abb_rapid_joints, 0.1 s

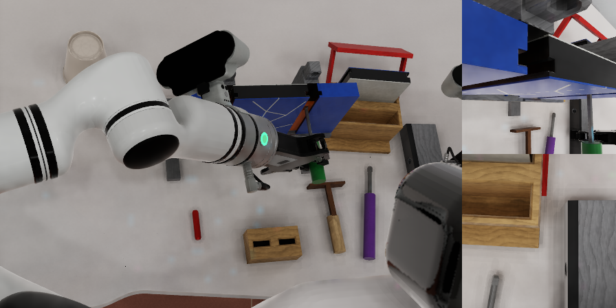R joints 39 73 30 81 73 -56 -139, 288 -298 24, 1 0 -100, -1 -100 0, 52. L joints -37 -90 138 107 -57 -40 -75, 277 -51 178, 17 -69 -70, 2 -71 70, 17. Camera -2 201 860, 38 -20 -90, -8 -98 18
T_ROB_R: MoveAbsJ [38.6,73.5,30.1,81.2,72.8,-55.8,-139.4], vmax, fine, tool0;
T_ROB_R: g_MoveTo 52.3;
T_ROB_L: MoveAbsJ [-36.6,-89.6,137.7,107.3,-57.0,-39.8,-74.5], vmax, fine, tool0;
T_ROB_L: g_MoveTo 16.5;

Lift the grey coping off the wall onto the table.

T_ROB_R: MoveAbsJ [38.9,72.8,30.3,82.3,73.0,-56.4,-139.1], vmax, fine, tool0;
T_ROB_R: g_MoveTo 62.0;
T_ROB_L: MoveAbsJ [-37.0,-89.4,137.7,106.6,-58.0,-39.4,-74.0], vmax, fine, tool0;
T_ROB_L: g_MoveTo 0.0;
